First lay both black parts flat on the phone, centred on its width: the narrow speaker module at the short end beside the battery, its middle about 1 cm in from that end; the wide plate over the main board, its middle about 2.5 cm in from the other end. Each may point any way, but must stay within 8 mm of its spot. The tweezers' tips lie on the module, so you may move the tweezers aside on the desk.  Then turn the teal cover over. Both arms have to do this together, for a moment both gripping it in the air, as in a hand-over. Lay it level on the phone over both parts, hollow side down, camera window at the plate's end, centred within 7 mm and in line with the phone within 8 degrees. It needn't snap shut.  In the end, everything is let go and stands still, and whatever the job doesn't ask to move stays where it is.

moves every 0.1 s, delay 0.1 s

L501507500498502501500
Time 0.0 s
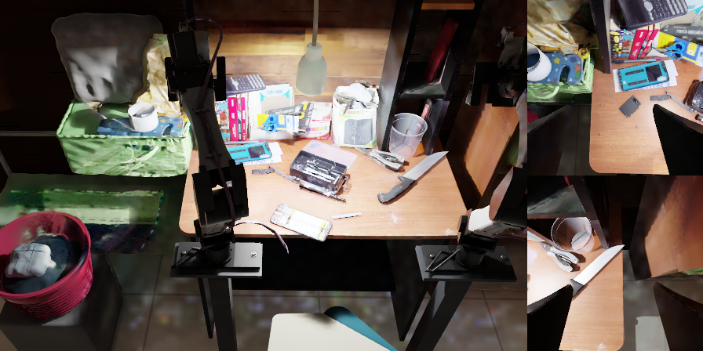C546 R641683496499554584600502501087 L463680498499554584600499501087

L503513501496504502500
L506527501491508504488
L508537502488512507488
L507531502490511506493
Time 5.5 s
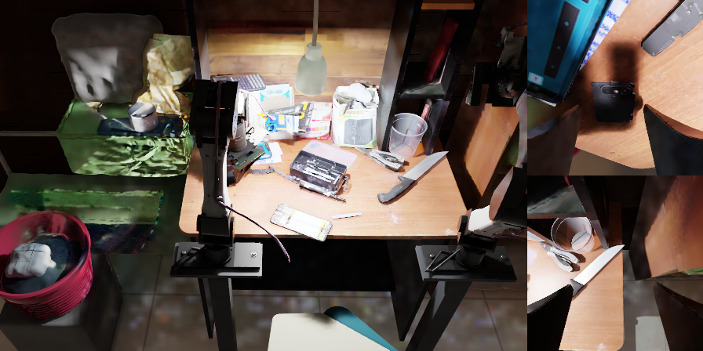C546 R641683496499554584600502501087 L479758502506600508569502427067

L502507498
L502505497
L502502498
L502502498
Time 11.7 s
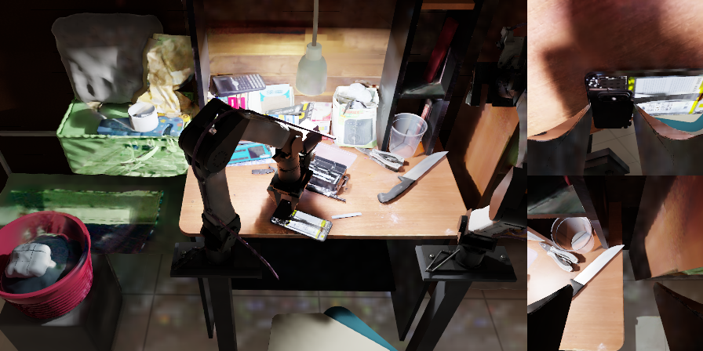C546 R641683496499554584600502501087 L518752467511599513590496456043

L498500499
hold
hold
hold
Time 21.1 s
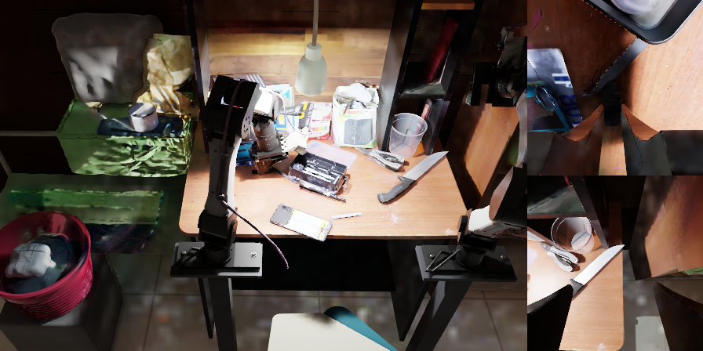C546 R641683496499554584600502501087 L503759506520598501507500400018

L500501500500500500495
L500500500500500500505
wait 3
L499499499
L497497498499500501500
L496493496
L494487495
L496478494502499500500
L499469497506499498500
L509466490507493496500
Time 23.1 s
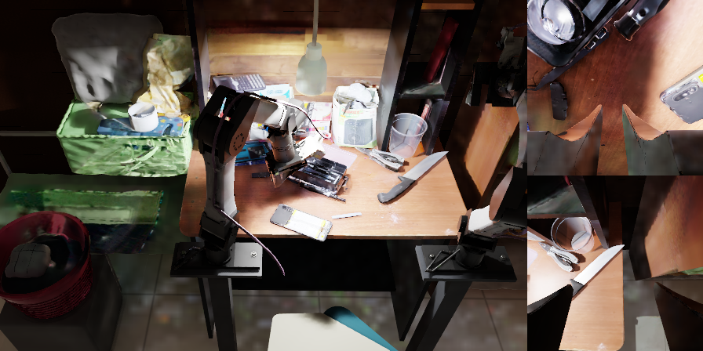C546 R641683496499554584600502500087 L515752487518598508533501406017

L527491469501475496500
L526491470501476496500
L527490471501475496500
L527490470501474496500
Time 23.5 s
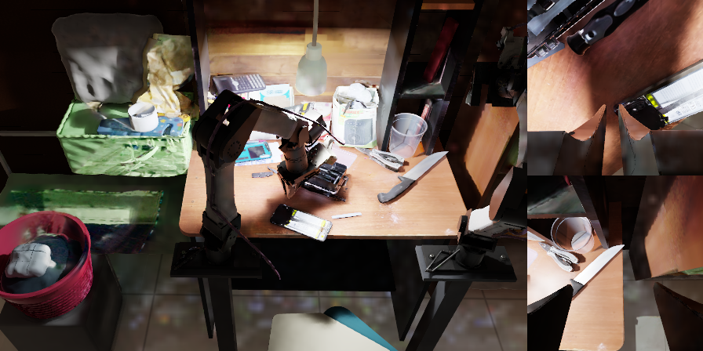C546 R641683496499554584600502500087 L523753477517598510550500413013

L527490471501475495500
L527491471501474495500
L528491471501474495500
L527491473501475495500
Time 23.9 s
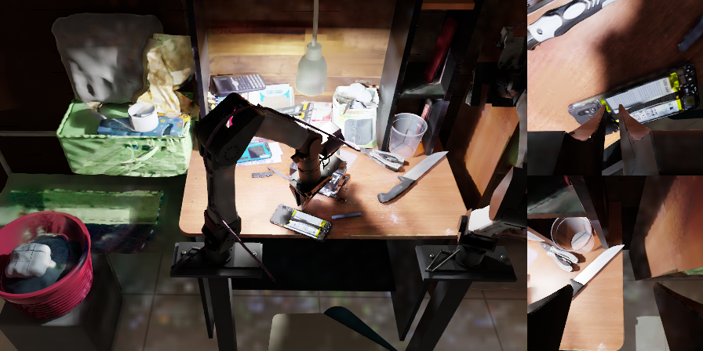C546 R641683496499554584600502500087 L531752466515598512566500424013

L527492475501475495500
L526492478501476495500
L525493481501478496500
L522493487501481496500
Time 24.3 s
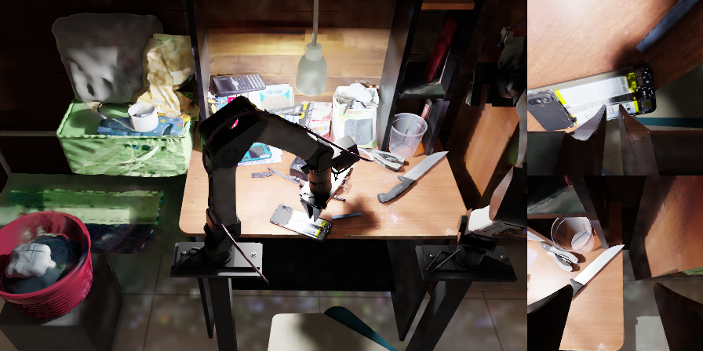C546 R641683496499554584600502500087 L538753456513598515579499438013

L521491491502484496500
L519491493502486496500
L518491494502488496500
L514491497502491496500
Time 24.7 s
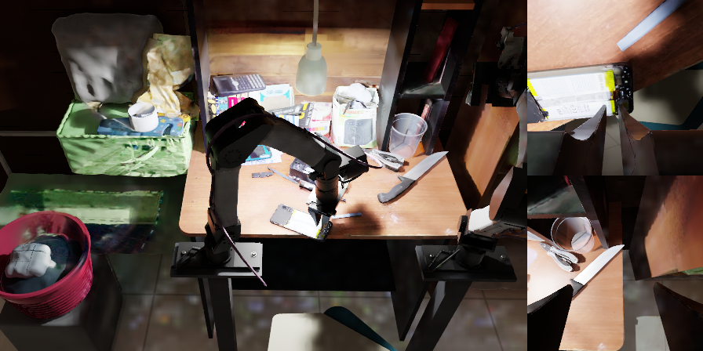C546 R641683496499554584600502500087 L542754452512598517586498449013

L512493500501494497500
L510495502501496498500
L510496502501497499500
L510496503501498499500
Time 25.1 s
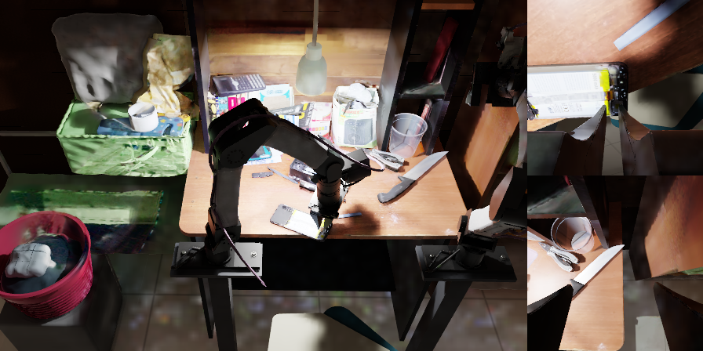C546 R641683496499554584600502500087 L542755451510598517588499453013

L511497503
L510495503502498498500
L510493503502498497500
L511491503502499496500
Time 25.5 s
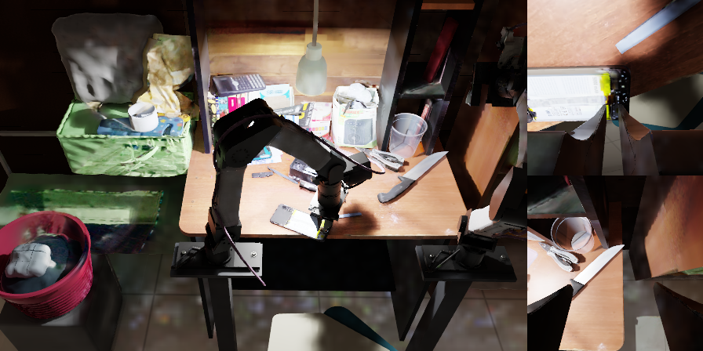C546 R641683496499554584600502500087 L542757451508598516589501454013

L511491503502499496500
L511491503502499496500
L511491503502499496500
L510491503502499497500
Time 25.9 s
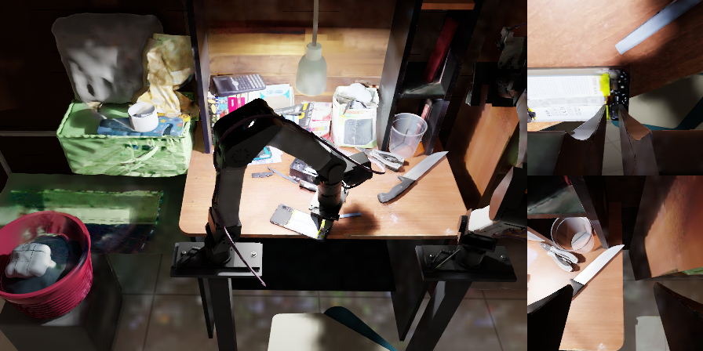C546 R641683496499554584600502500087 L542757451508598517589500454013

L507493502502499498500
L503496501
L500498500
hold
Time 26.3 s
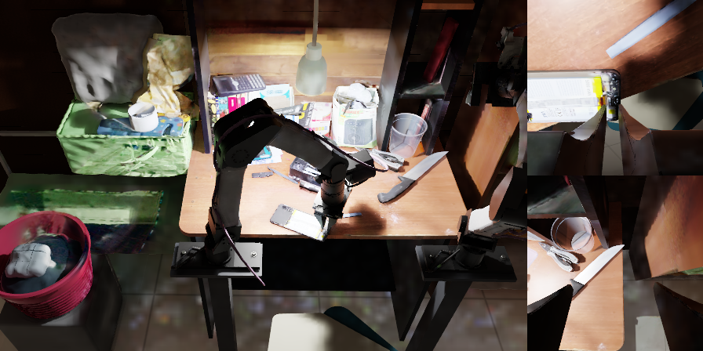C546 R641683496499554584600502500087 L545755451510598518589499455013

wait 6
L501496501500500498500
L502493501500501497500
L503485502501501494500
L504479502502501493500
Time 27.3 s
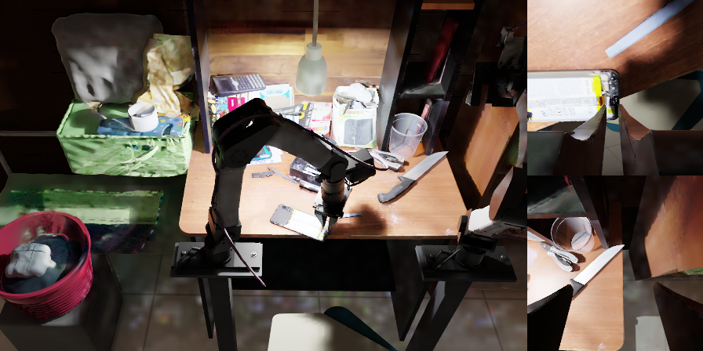C546 R641683496499554584600502500087 L545754452512597519589498455013

L495481509502506494500
L487485517501510497500
L476496525500516501500
L468505529499520505500
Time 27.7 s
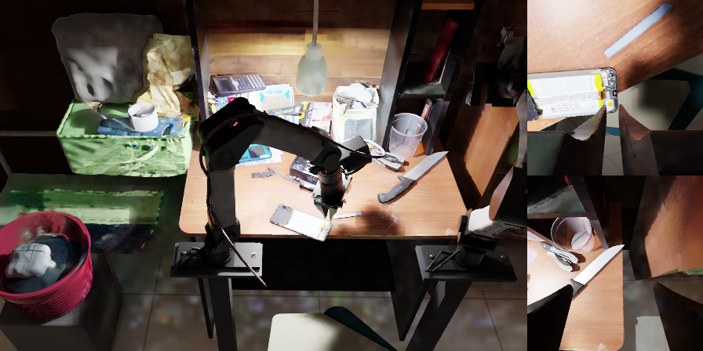C546 R641683496499554584600502500087 L546746455520595522587492452013

L467511524498521506500
L466513522497524507500
L465513522497525507500
L467513521497524506500
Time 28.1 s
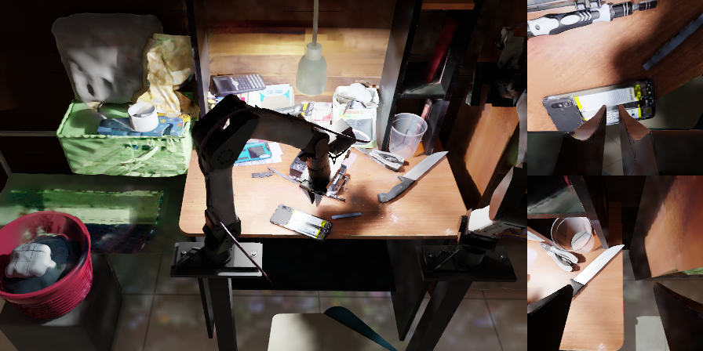C546 R641683496499554584600502500087 L537746467520596520579497439013

L466514521497525507500
L465515521496526507500
L468516520496524507500
L469517522496525507514
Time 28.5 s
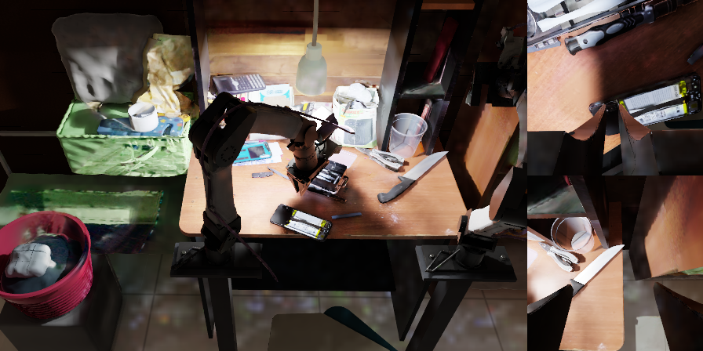C546 R641683496499554584600502500087 L528747476518597518567501426013

L471515524496526506514
L474512525497524505508
L476510528497525504511
L475510529497525504511
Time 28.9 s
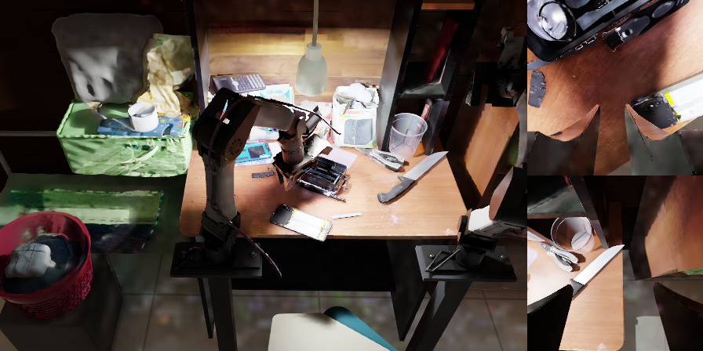C546 R641683496499554584600502500087 L518750485514598513551504414029

L476511528497523503506
L478510525497522503500
L481510521497521502500
L484510518497518501500
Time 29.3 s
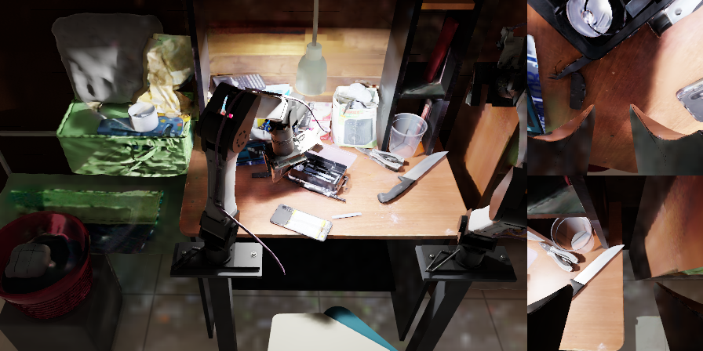C546 R641683496499554584600502500087 L510750494511599510534506406037

L487510514496516501500
L490510511496513500500
L494510507496510500500
L494510505496508499500
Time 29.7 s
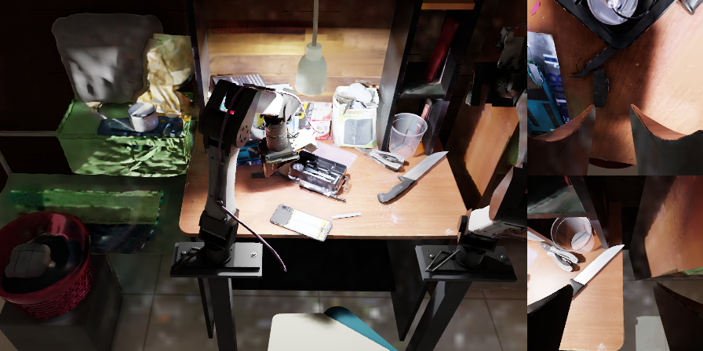C546 R641683496499554584600502500087 L506751500509599509522507403037

L495509505496507499500
L494509505496506499500
L494510505496506499500
L494510504496506499500
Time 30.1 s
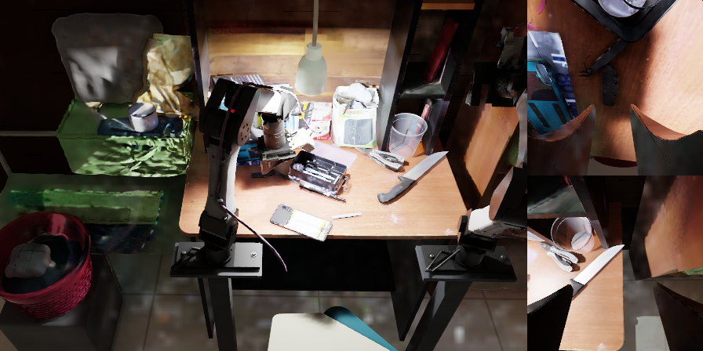C546 R641683496499554584600502500087 L504751502509599509516507402037

L495510502496505499500
L497509500496504499500
L499509499496503499500
L499509499496502499500
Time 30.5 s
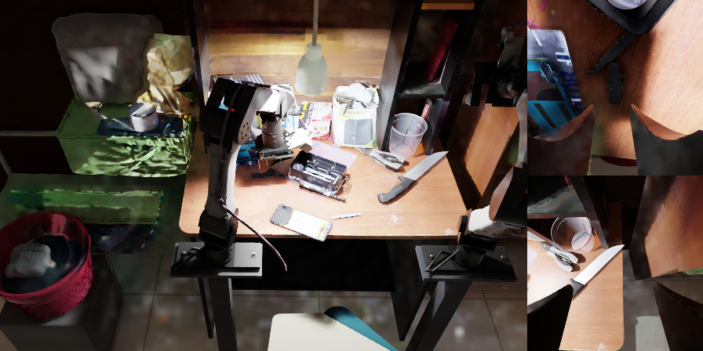C546 R641683496499554584600502500087 L503751503508599508513507401037

L499510498496501499500
L499510498496501499500
L500508498497501498500
L501504498498501498500
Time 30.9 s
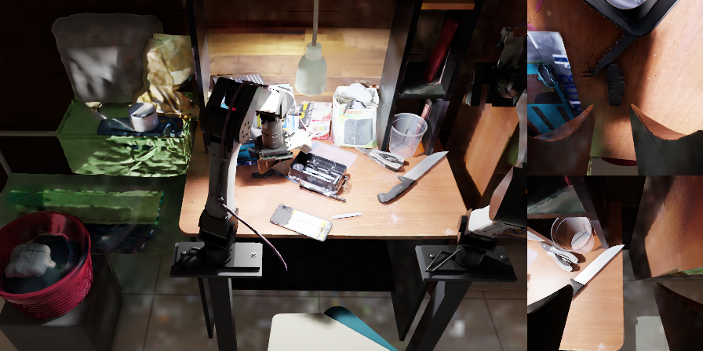C546 R641683496499554584600502500087 L503753503508599506512505401037

L501502498
L500502498
L500502499
L499502499
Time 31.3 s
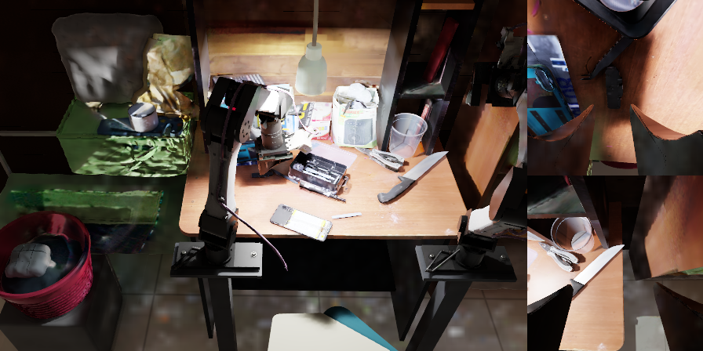C546 R641683496499554584600502500087 L503753503510599505511504401037

L499502498
L499501498
L499501498
L499501498
L499501498
L499501498
L499501498
L499501498
L499501498
L499501498
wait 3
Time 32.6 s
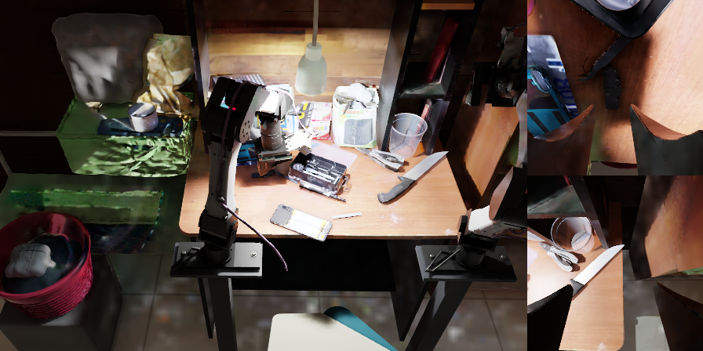C546 R641683496499554584600502500087 L503754503510599504511503401037

hold
L500504501500499501500
L499508502
L499510502499499502500
L499512501498499502500
L499512501
L500509503499499501500
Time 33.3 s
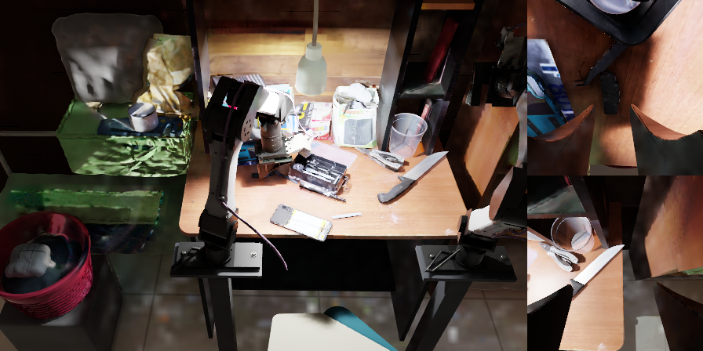C546 R641683496499554584600502500087 L503757502509600502511501401037

L499509502
L499509502499499502500
L500507503
L500505503
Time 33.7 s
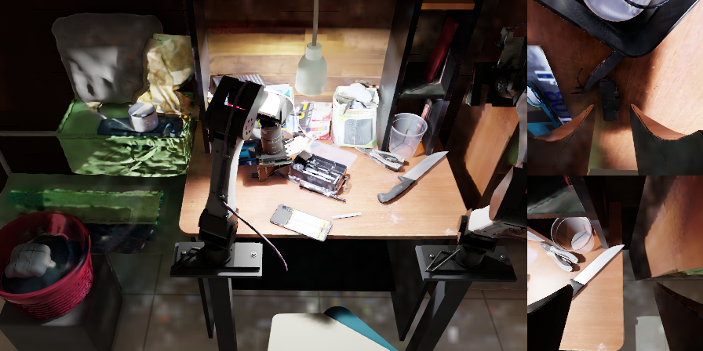C546 R641683496499554584600502500087 L503759502508600501511500401037

L500502503
L500501503
L500501504
L500501503
L500501503
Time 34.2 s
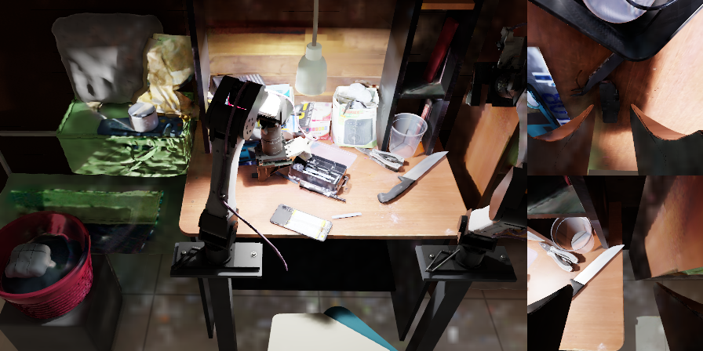C546 R641683496499554584600502500087 L503759502508600501512500401037

L500501502
L501501502
L501501502
L501501502500500500476
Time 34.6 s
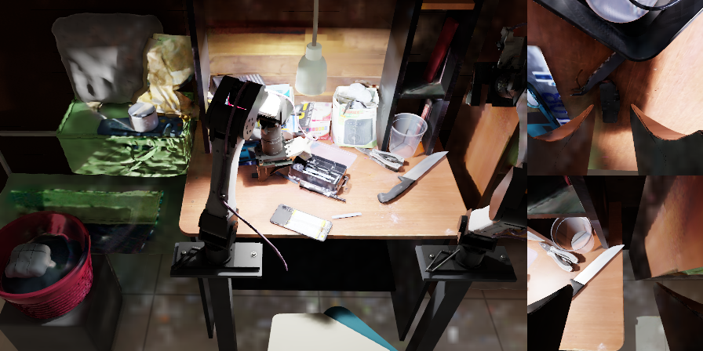C546 R641683496499554584600502500087 L502759502507600501513500401037

L501501502500500500476
L501501502500501500486
L501499502500501500495
L501499502500501500495
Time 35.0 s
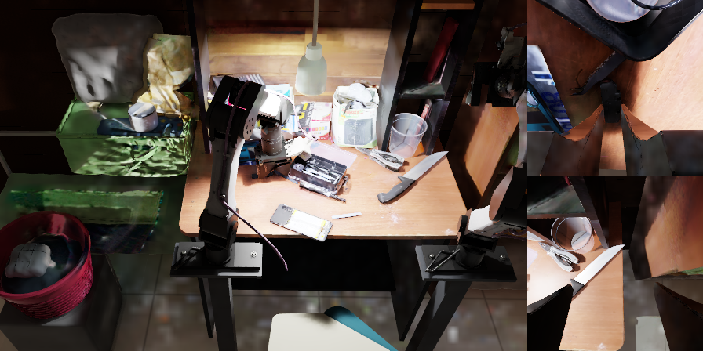C546 R641683496499554584600502500087 L502759502507600501513500401018

L501499502500501500495
L501499502500501500505
L501499502
L501499502
L501499502
L501499502
L501499502
L501499502
L501499502
L501495502501501499500
L501491502
L501485502503501499500
L502479503504501498500
L502472504506501498500
L503464504508502497500
L504467506508502496500
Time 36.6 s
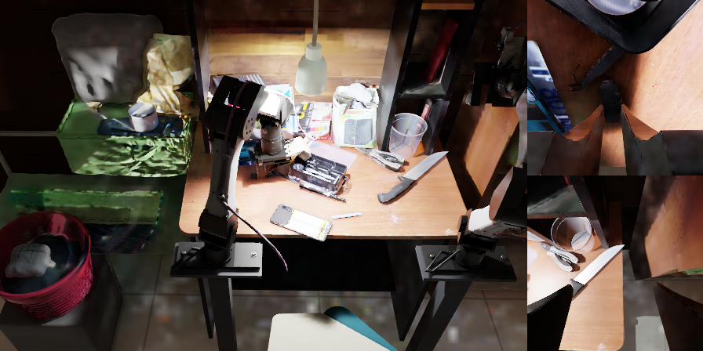C546 R641683496499554584600502500087 L502758502506600501513500401018

L504474506507501496500
L504482504505501497500
L504484503504502497500
L503484503504502497500
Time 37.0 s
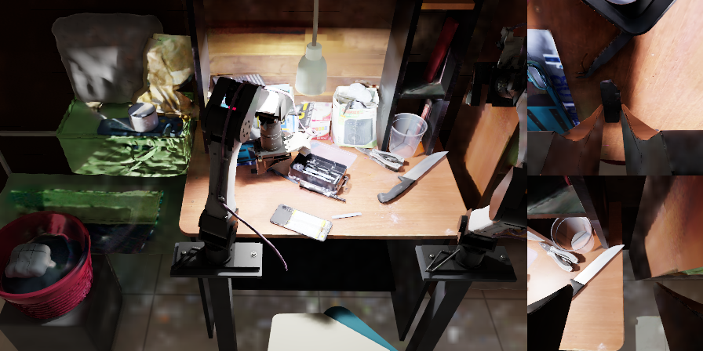C546 R641683496499554584600502500087 L502754502507600504513503401018

L503484503504502497500
L504487503503502498500
L503493502
L503497502
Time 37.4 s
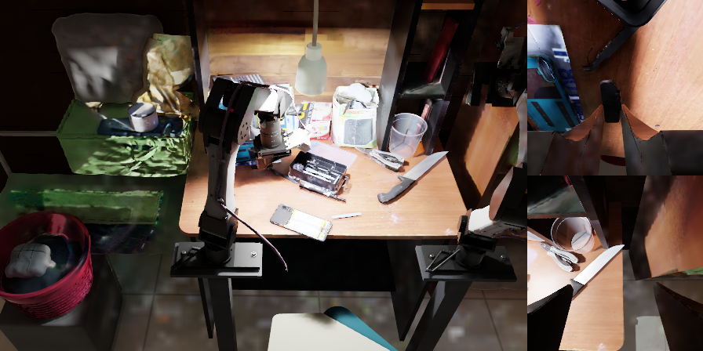C546 R641683496499554584600502500087 L502751503509599507512506401018

L502498502
L502498501
hold
hold
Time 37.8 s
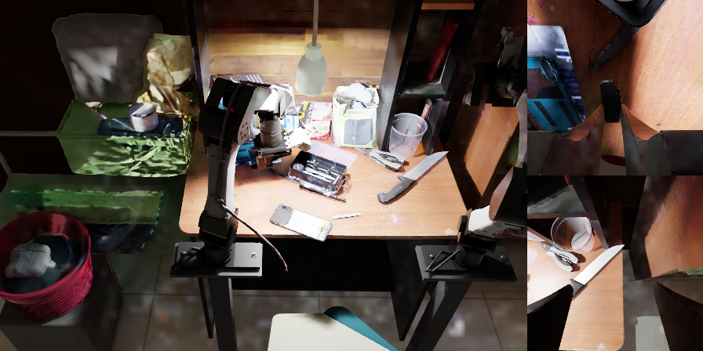C546 R641683496499554584600502500087 L502751503509599507512506401018

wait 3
L504500493500496499500
L509500486500493499500
L516501474499486498500
L520506462497482498500
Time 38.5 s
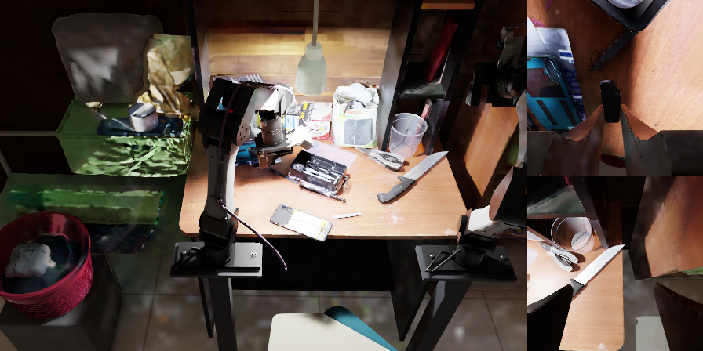C546 R641683496499554584600502500087 L505749502511599509514508401018

L517510461495480499500
L517511460495478499500
L519510460496476499500
L519510461496476500500
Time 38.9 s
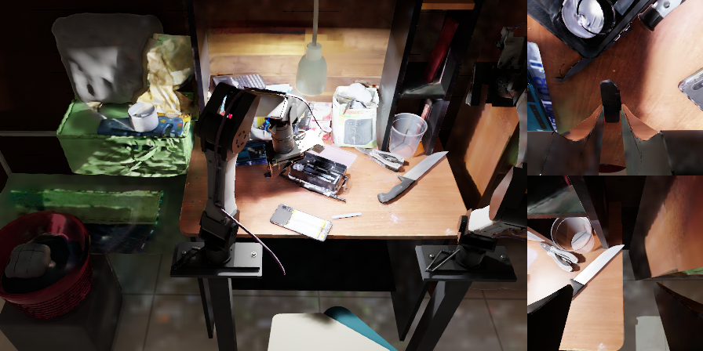C546 R641683496499554584600502500087 L513749492513599509528505404018

L519509462497475500500
L518510462497474501500
L516509462497475501500
L517509463497475501500
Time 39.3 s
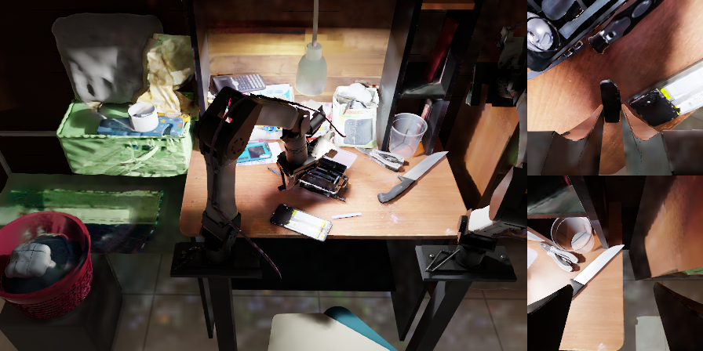C546 R641683496499554584600502500087 L522749481514599509545502411018

L518509464498474501500
L517510465498474501500
L517510465498474502500
L517509465498473502500
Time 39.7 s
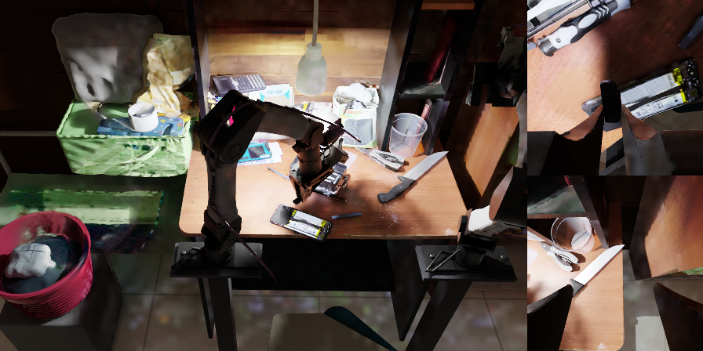C546 R641683496499554584600502500087 L531749470515598509561498421018

L516509468499474502500
L516510470499474501500
L515511474500475502500
L513511477500477502500
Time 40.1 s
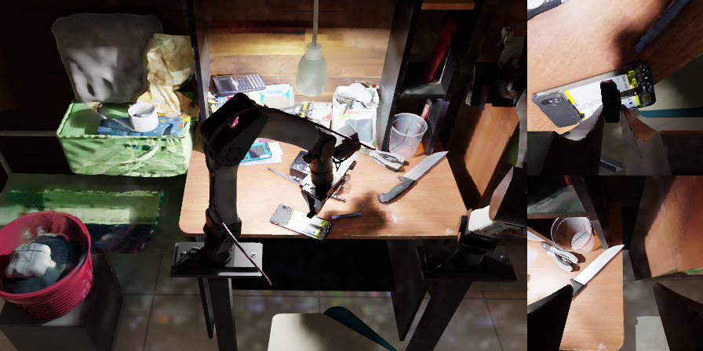C546 R641683496499554584600502500087 L539749459515598510575495434018

L510512484500480502500
L509513489501482503500
L508513492501485503500
L508512494501487503500
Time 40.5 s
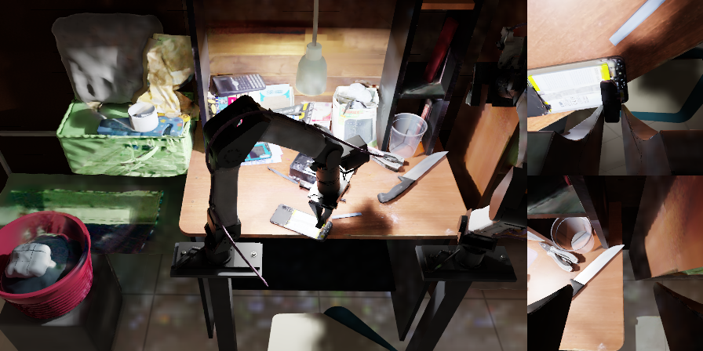C546 R641683496499554584600502500087 L543749452514599510584494446018

L506510497502490502500
L503513501502493503500
L500516503502495504500
L499517504502496505500
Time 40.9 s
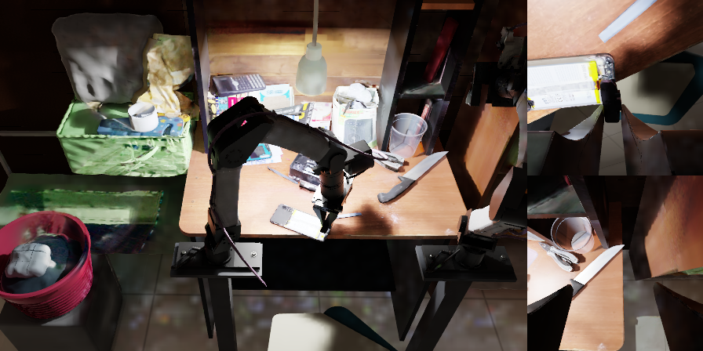C546 R641683496499554584600502500087 L545750449513599510588493452018

L498518503502497506500
L498518503502497506500
L499515504502497504500
L499512504502497503500
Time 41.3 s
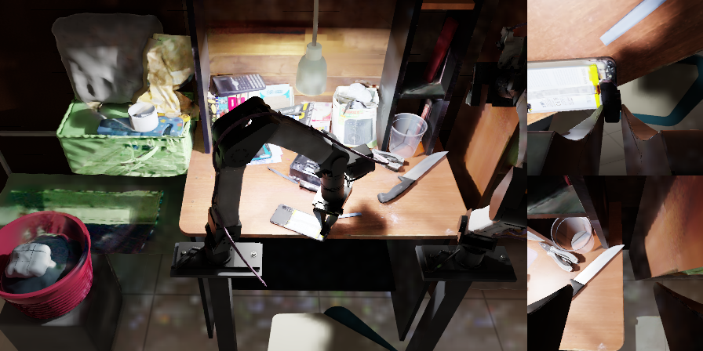C546 R641683496499554584600502500087 L545753449511599510588495453018

L499510504503498503500
L498510504502498503500
L498510504502498503500
L498510504502498503500
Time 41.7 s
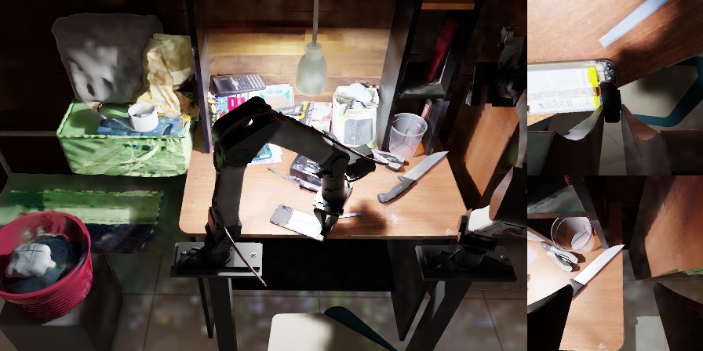C546 R641683496499554584600502500087 L545753449511599510588495453018

L497509503502498504500
L497506502502498503500
L498503501
hold
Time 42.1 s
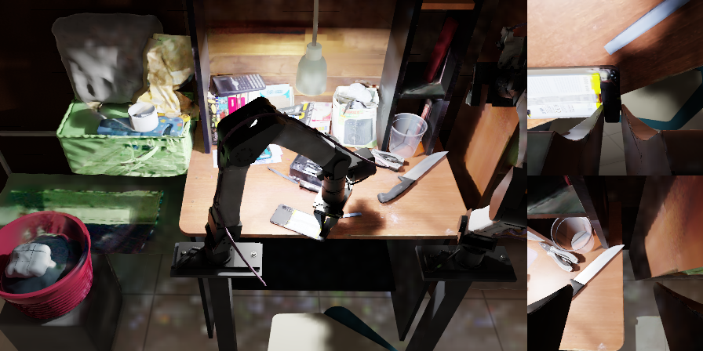C546 R641683496499554584600502500087 L544755450508599512589498455018

hold
hold
hold
L500503499500502500500
L500506500500503501500
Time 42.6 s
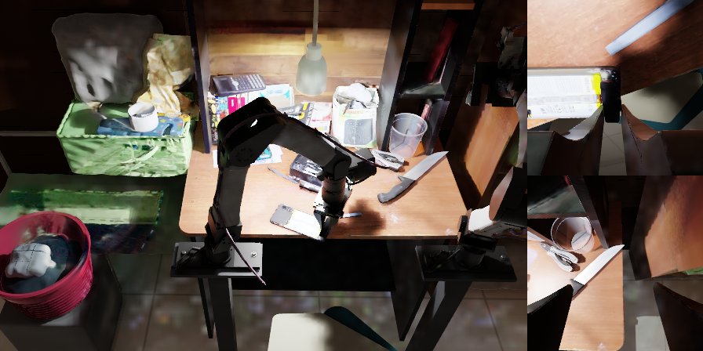C546 R641683496499554584600502500087 L545755451508599513589499455018

L499508499500502502500
L497509499499502503500
L497506499
L498503500
